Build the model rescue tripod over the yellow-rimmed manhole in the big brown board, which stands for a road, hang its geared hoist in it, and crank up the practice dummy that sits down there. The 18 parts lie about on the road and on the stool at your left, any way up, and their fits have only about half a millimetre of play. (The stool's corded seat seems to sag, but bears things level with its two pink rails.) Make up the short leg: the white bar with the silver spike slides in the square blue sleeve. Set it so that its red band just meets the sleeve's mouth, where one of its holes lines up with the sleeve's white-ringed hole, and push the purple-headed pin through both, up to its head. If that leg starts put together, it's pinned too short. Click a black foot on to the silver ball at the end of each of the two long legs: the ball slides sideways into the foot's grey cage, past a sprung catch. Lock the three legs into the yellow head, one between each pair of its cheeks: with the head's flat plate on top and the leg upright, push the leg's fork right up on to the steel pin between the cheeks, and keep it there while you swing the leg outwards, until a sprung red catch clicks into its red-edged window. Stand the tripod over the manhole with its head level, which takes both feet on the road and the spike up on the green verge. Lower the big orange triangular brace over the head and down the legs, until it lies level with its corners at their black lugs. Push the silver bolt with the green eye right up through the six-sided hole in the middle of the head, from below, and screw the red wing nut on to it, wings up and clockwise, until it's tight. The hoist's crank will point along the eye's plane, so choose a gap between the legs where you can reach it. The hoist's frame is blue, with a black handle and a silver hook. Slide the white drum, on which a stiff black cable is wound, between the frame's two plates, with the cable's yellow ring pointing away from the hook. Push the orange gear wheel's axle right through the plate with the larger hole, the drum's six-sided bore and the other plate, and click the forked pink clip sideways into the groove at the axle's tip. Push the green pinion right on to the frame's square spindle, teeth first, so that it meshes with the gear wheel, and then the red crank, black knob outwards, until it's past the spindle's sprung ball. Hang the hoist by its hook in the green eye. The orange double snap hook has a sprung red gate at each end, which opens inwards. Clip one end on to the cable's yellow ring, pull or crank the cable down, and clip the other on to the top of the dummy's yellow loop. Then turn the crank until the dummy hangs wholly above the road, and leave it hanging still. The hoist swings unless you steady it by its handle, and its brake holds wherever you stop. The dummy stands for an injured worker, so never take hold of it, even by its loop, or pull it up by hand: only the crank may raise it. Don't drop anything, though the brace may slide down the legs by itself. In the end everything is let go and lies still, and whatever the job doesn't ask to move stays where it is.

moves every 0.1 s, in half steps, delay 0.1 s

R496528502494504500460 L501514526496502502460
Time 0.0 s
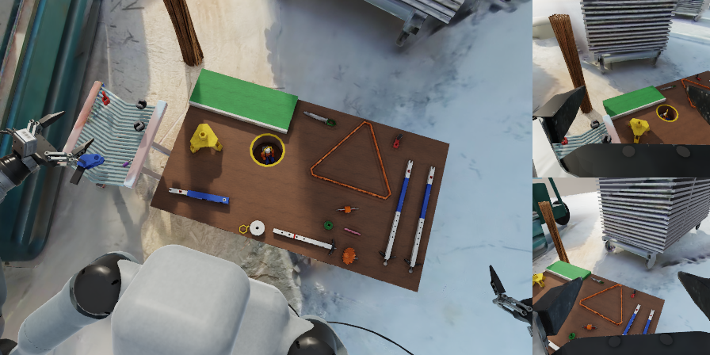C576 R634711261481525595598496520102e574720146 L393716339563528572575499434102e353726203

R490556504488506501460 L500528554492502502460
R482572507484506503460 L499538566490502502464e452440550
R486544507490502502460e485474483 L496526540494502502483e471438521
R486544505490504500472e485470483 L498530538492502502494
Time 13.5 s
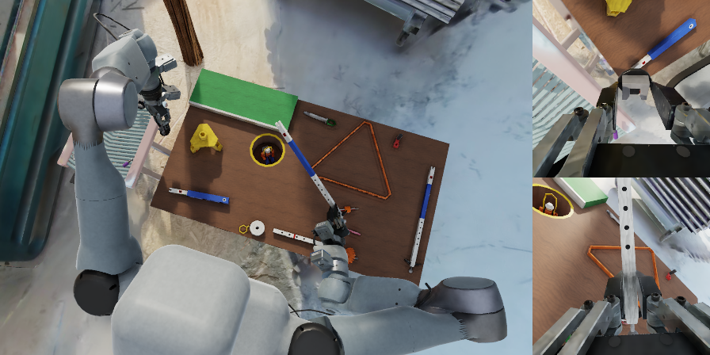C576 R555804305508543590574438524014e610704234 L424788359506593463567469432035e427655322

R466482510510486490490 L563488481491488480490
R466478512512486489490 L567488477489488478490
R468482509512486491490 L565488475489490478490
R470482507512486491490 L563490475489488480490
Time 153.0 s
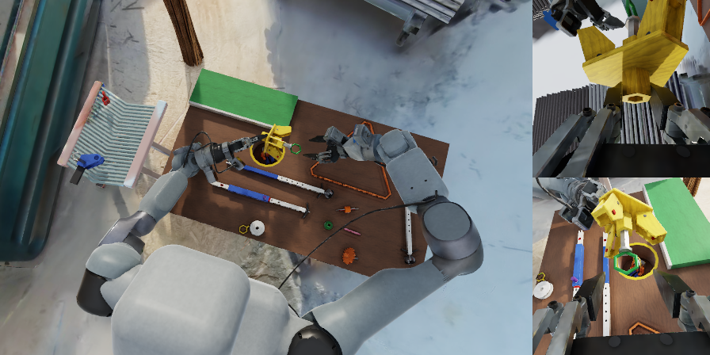C576 R534798349426564520535512593055e596691265 L505802364593476526514592536026e400781269

hold
R504500504
R504498504
R504498502
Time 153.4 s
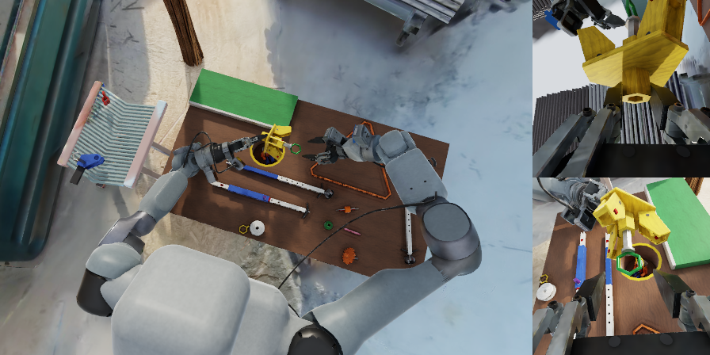C576 R534798349425564520536513593055e596692265 L505802364593476526514592536026e400781269

hold
hold
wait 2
R486512507502500502500
R476522509504500502500
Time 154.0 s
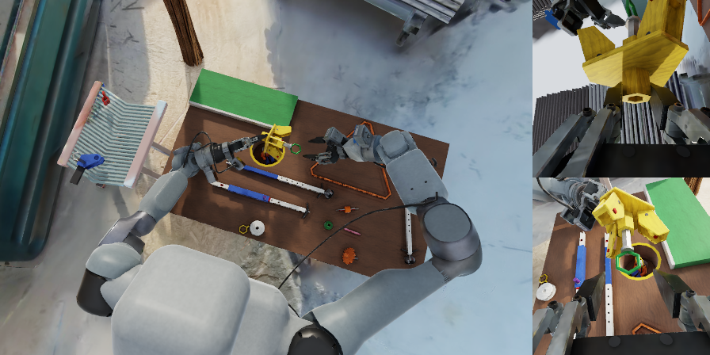C576 R534798350425563521536512592055e596693265 L505802364593476526514592536026e400781269

R472528505504500502500
R480518503
R480514501
R480512503
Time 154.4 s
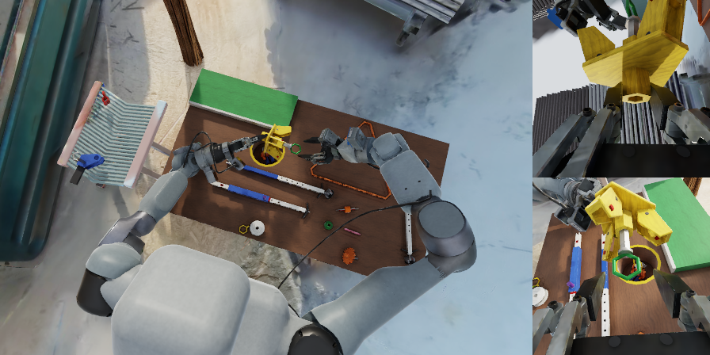C576 R530803351425563522536511593055e595695267 L505802364593476526514592536026e400781269

R482512503
R490506502
R492506504
R490506506
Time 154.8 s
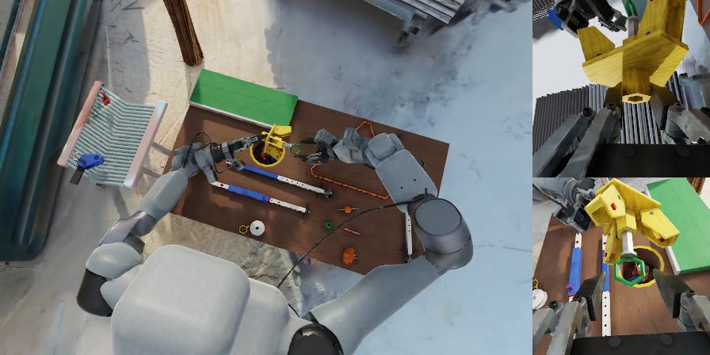C576 R528804351425563522536511593055e594696268 L505802364593476526514592536026e400781269

R488508505
R488508505
R494506504500502502460
R496502502500500502460
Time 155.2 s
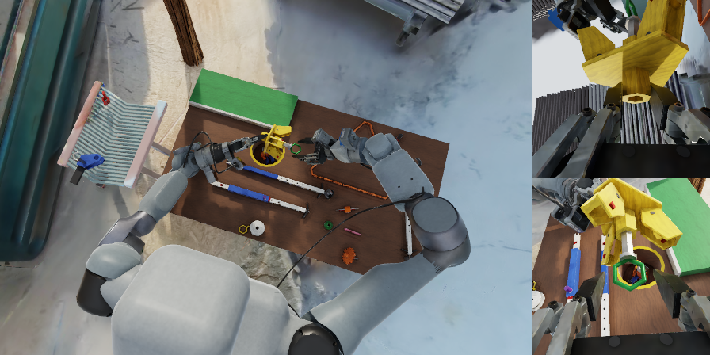C576 R526806351425562522536512593041e593697269 L505802364593476526514592536026e400781269

R500500502500500500460
R500500502500500500465
R498500502500500500465
R498500502500500500465
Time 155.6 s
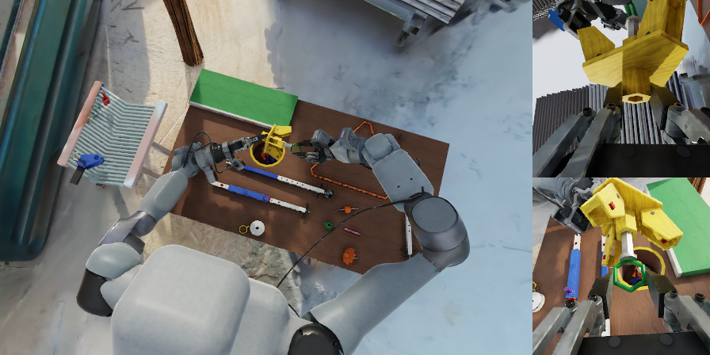C576 R526806351425562522536512593036e593697269 L505802364593476526514592536026e400781269

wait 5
R502500500
R504498500500500498490
R504498500
R504498500498500498490
R500500500
R498500502
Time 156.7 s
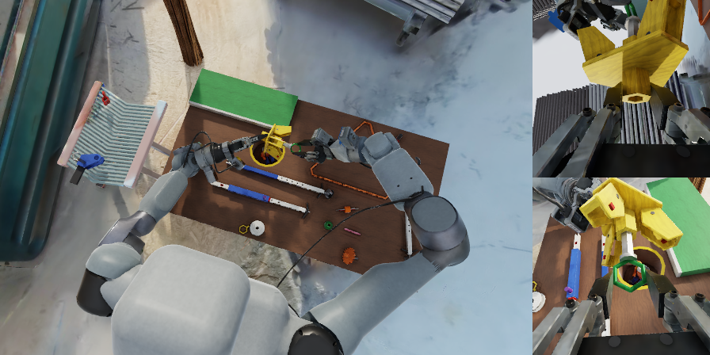C576 R526805351425563521536512592036e593697270 L505801364593476526514592536026e400781269

R494500504
R490500504
R490500504
R488500505
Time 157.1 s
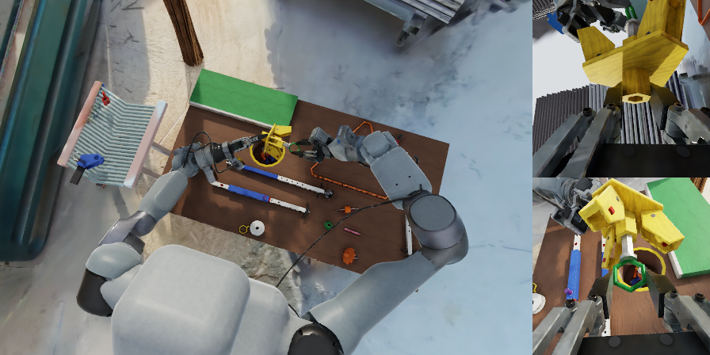C576 R524805352425563521536512592036e592697271 L505802364593476527513592536026e400781269

R488500507
R488500505
R488500505
R488500507
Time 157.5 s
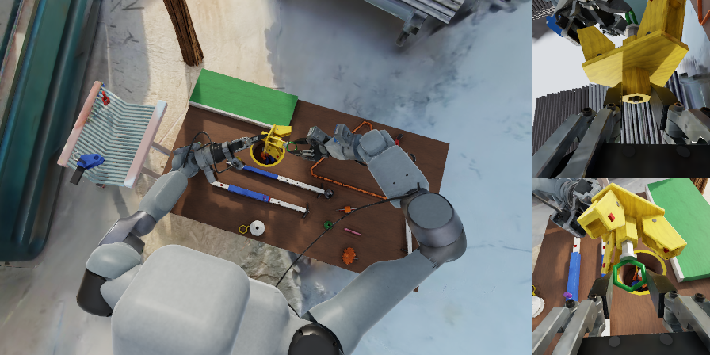C576 R522805353425563521536512593036e591697272 L505802364593476526514592536026e400781269

R488500507
R488500505
R488500505
R488500505
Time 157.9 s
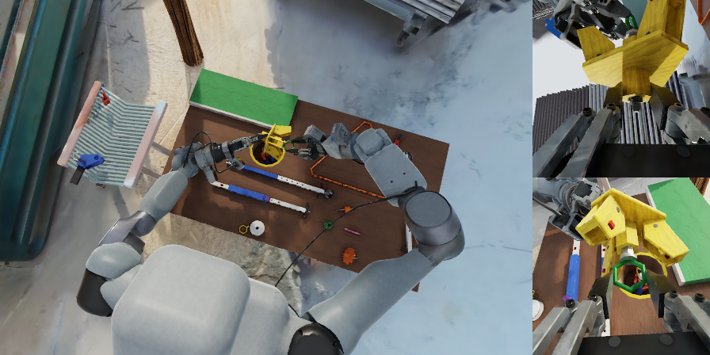C576 R520805354425563521536512593036e590697273 L505802364593476526514592536026e400781269

R488500507
R488500507
R488500505
R494500502
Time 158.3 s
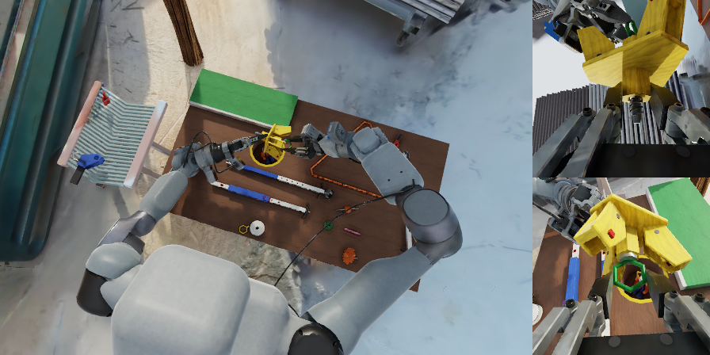C576 R518805355425563521536512592036e590697273 L504802364593476527513592536026e400781269

R496500502
R496500502
R496500502
R496500502
R496500502
R496498502
R496498502
R496498502 L502500498500500500516
R496498502 L502500498500500500516
R496498502 L502500498500500500514
L498504500500500500505
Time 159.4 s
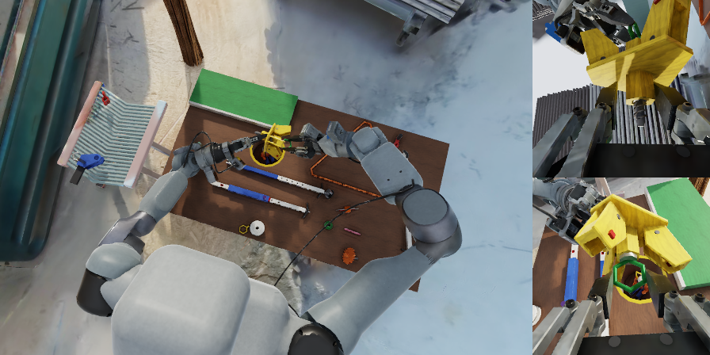C576 R518805355426564521537512592036e589697274 L505801364593476526514592536040e400781269

L498504500
L500504502
L500506502
L500506502
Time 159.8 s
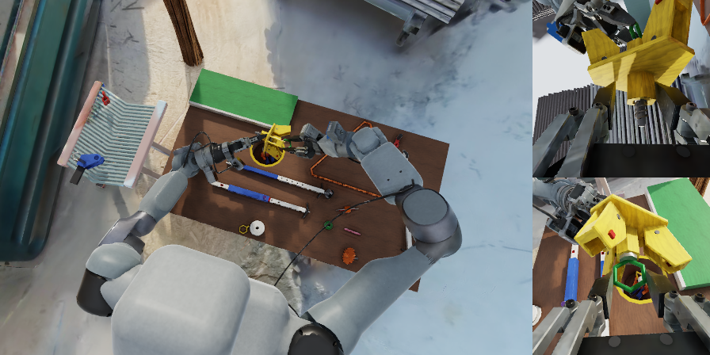C576 R518805355426563521536512592036e589697274 L504801364593475526514592536041e400781268

L500506502
L500506502
L500504500
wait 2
L472508491496498502527
L443514483494498504527
L435518481494498506519
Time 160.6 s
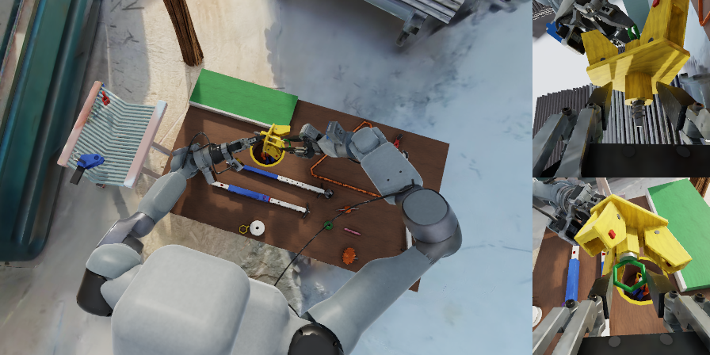C576 R517805355425563521536512592036e589697274 L500803362594477527513593534063e397781266

R504504500 L458500490487498513505
R504504500 L482486491475496519500e436480459
R504504500 L487470487475496519500e430474463
R504502500 L493470478475500521500
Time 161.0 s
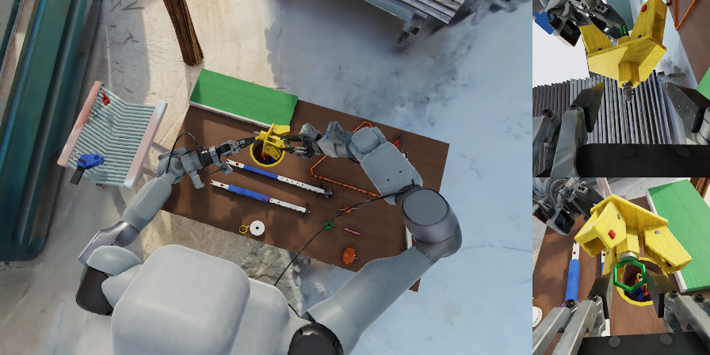C576 R517805355425563521536512592036e589697274 L494804361594494533500598519067e386778259

R504502502 L491472482475498521500
R502502502 L485468489475496521500e443468487
R504502502 L480472491475494521500e432456503
R504502500 L476476491477494523500
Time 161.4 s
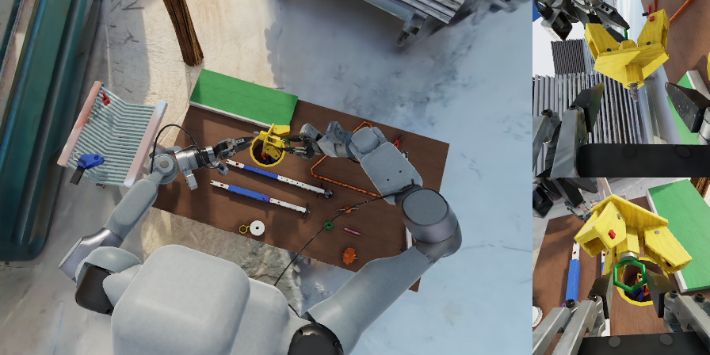C576 R517805355425563521536512593036e589697274 L490801358592519535481598495067e374771255

R504502500 L474478491477492523500
R504502500 L464474502479490523500e445452520
R504502502 L458474506479488525500e441446529
R504502502 L454480506479490527500
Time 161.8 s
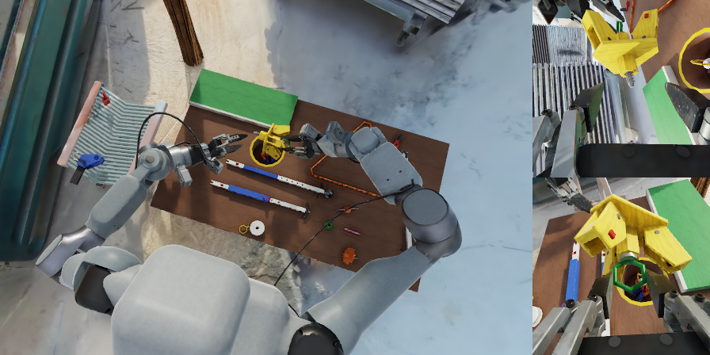C576 R517805355425563521536512593036e589697274 L483799359584539537467592478067e366764257

L456476506481488523500
L449476512481486525500
Re496492504 L448476510479486523500
Re496490504 L447474514481486523500
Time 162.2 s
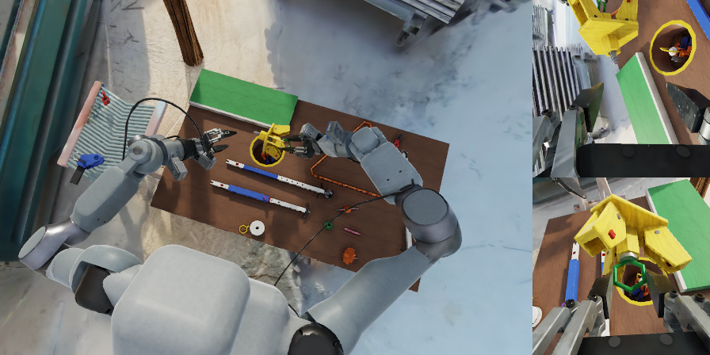C576 R517805355425563521536513592036e589697274 L472796359570562536454578457067e360756264

L443478517481484523500
L441478519481482523500
L435478523483480521500
L431478525483478521500
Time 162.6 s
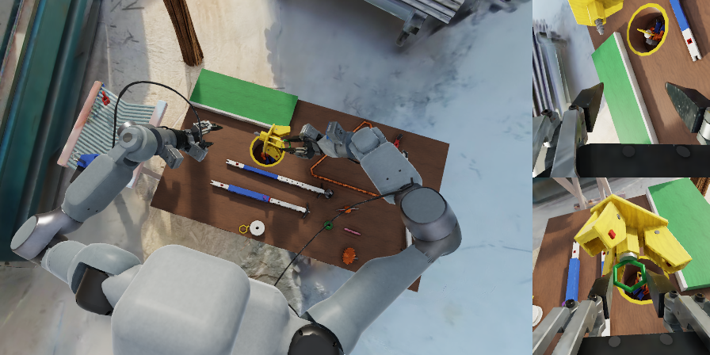C576 R517805355425563521536512592036e589696274 L459794362554577534449562440067e358752270

L457484518491486512500
L459486520492486508500
L439494519486480511500
L445490522490482510500e481462521
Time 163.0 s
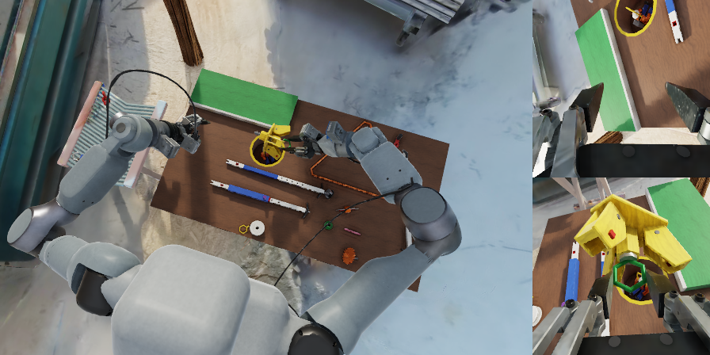C576 R518805355425563521536512592036e589696274 L450793365545583532452553431067e356748274

L445490522490482510500e479454523
L441494521488480511500
L441492523490482510500
L467494514494490506500e485464513
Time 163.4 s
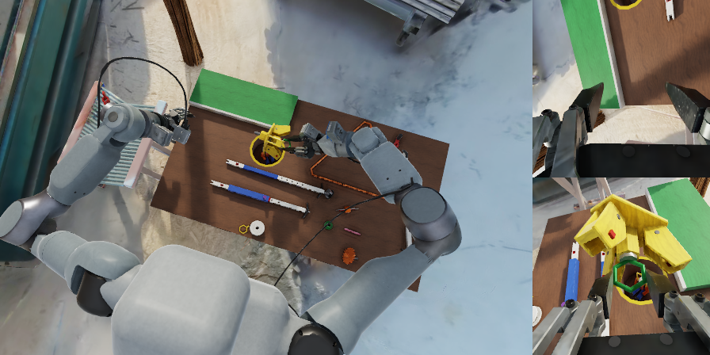C576 R518805355425563521536512592036e589696274 L439791368534589531458544421067e353741278

L472494511496490504500e483458513
L468496511496490506500
L470496511496490504500
L474496511496492504500e490470510
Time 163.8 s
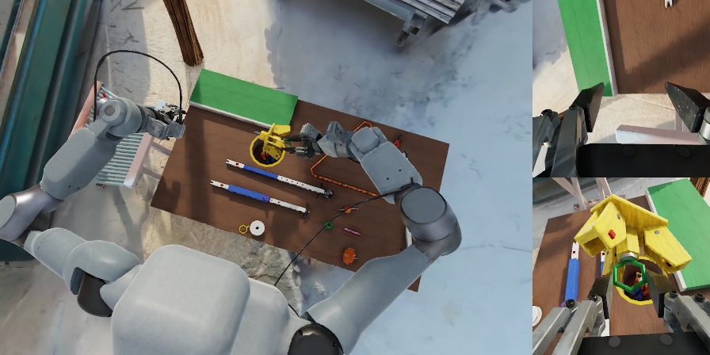C576 R518805355425563521536512592036e589696274 L435791370530590531461541418067e352736280

L476496509496494504500e488464511
L480496509498494504500
L486498507498494502500
L486498505
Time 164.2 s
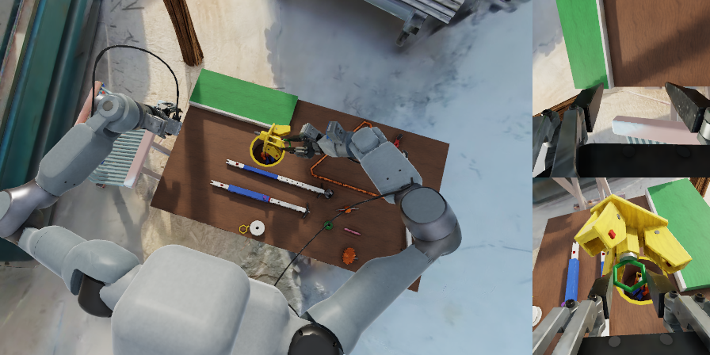C576 R518805355425563521536512592036e589696274 L432791370527592530463538415067e351732282

L484496507498496502500e490472506
L484496507e490468508
L484496509498496502500
L492498504
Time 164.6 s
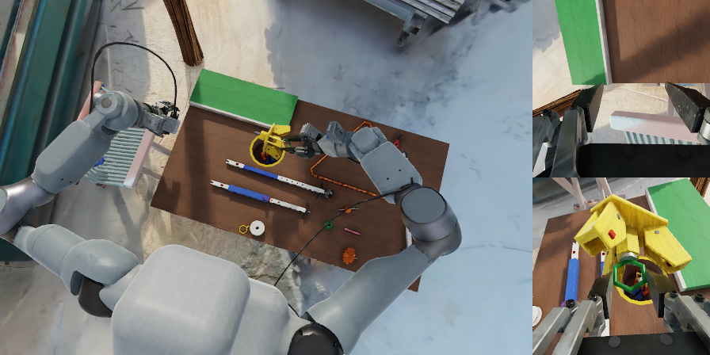C576 R518805355425563521536512592036e589696274 L429790371526592529464537414067e350729283

L496498504
hold
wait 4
L470496509496490504500
R500500498 L441492519490480508500
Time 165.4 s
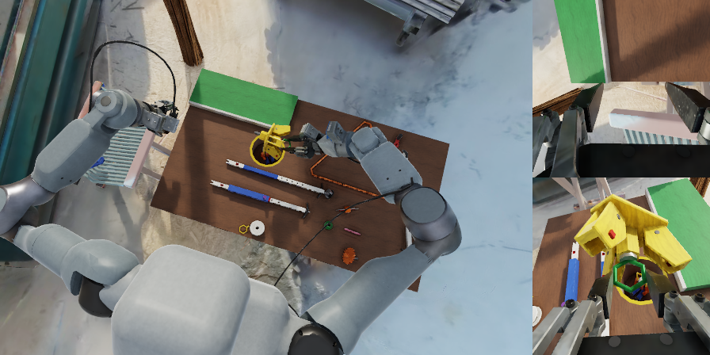C576 R518805355425563521536512592036e589696274 L427790372524593528466535413067e350728284

L435492523490480508500
L435492525490480508500e499472516
L431496525488478509500e499468520
L429494527488478509500
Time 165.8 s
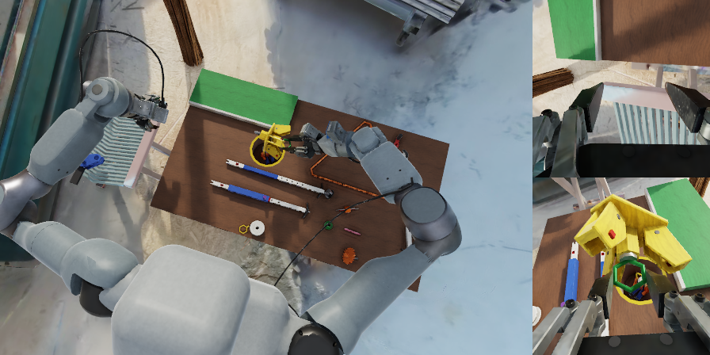C576 R518805355425563521536512592036e589696274 L412789376513597522479525405067e351725287

L431496525488480507500
L431496527488478505500
L429496527490478504500e503476518
L429496527490478504500e501470518
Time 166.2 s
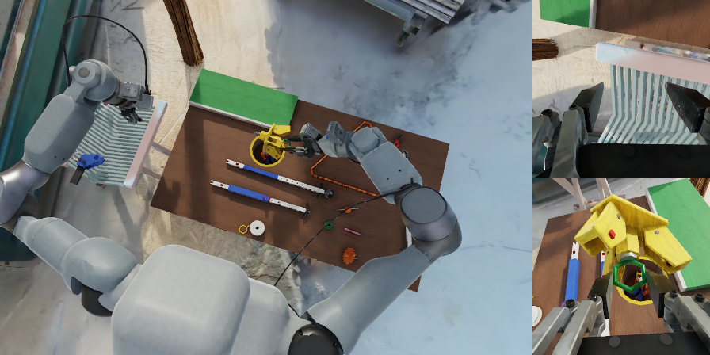C576 R517805355425563521536512592036e589696274 L401788380508598516491517402067e352723290

L423496527490478504500
L425498527490480502500
L427498527488480503500
L423496527488478505500
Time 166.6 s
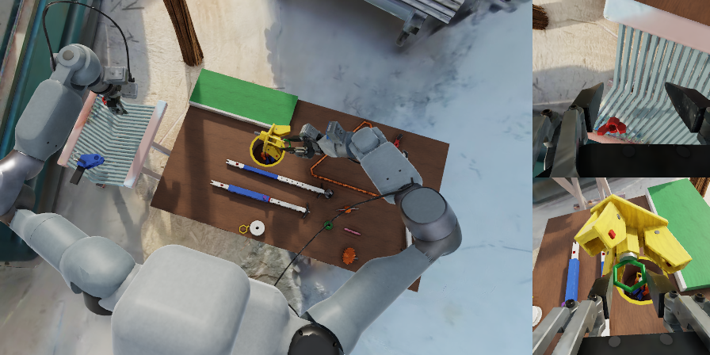C576 R517805355425563521536512592036e589696274 L387788385504599509504509401067e353717294

L421494528490478504500
L425496527490480502500
L427498527490480502500
L423496527490478504500
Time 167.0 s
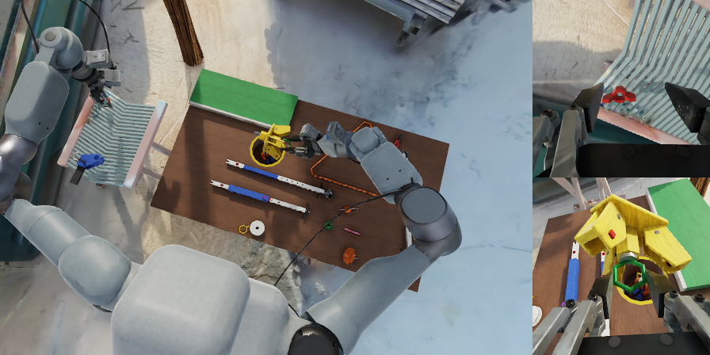C576 R518805355425563521536512592036e590696273 L373787390501600503518502402067e355709300

R511478483502500502490 L451498516494486502500
R523456467504500506490 L478498505
R528448463504500508490
R524448457504498510490 Le500480502
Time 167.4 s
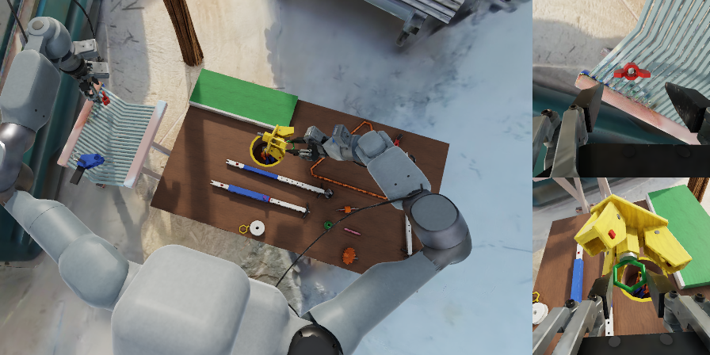C576 R522799350424560523536511593036e594693268 L367787392500600500524500403067e357705303

R524446455504496510490 Le500476502
R524448459504498510490 L494498500
R524448461504498508490
R524446457504498508490
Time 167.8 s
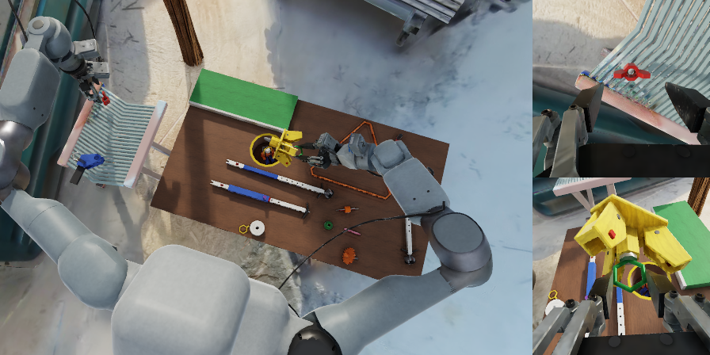C576 R528787341419554524534510594036e601688255 L367787392500600500524500403067e357703303

R524446459504498510490
R524446459504498510490
R526448459504498508490 Le502480502
R526448461506498508490 Le502478502
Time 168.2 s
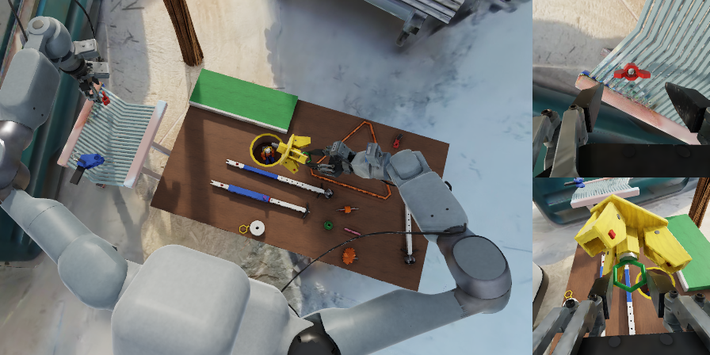C576 R533777334416549524532509594036e605686245 L368787392501600500524500403067e357702304

R524448461504498510490 L494498498
R526446459504498510490
R526446463504498508490e517506433
R526446461504498508490e515510431
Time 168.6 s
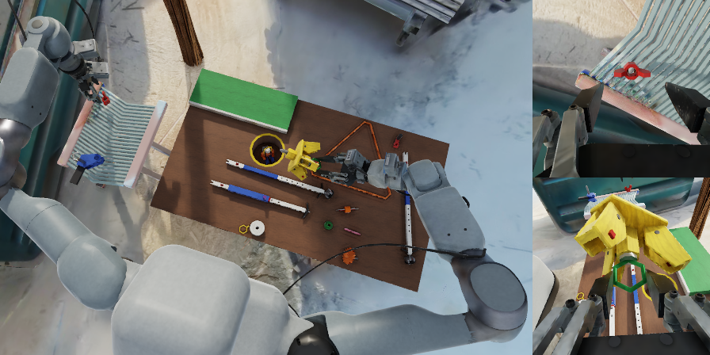C576 R539766324413542524530508595036e609685231 L367787392500600500524500403067e358699304

R524444463506500510490 Le504484504
R524450465506500508490 Le504482504
R515468477502500506490
R511472483502498504490
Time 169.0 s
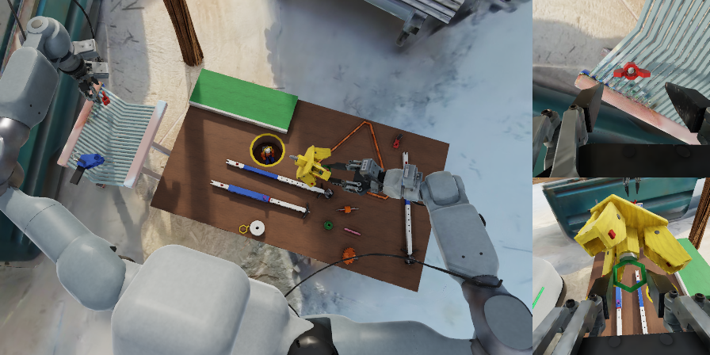C576 R543758318411537525529506595036e611687220 L366787392500600500525500403067e358698304

R511474481502498504490
R513474483
R509478486500500504490 Le504484504
R506482490 Le504482504
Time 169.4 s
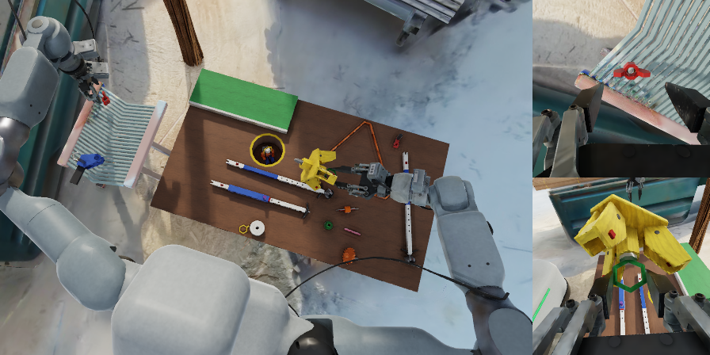C576 R545754315410535525529506596036e611687216 L367787392501600500524500403067e358697304

R506486492502500504490 L496498500
R504486494
R504488494
R502488496
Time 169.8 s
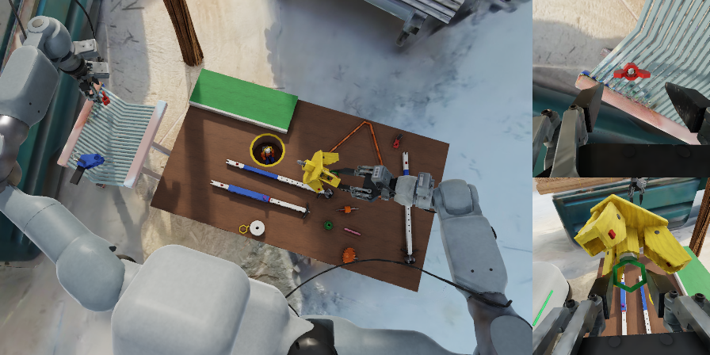C576 R546751314409533526529505596036e611688213 L367787392500600500524500403067e358695304

R504490494
R504490494500500502490 Le504484504
R502492496 Le506482504
R500496500 L494500500
